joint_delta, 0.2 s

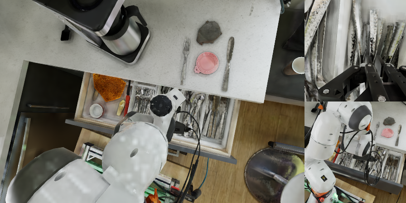R joints -23 26 5 -151 -26 177 -9, 385 -80 -137, 0 1 -100, -27 96 1, 12. Camera 384 -153 753, 1 18 -98, 33 -93 -16

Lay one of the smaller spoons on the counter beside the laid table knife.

R504506496505499501501488
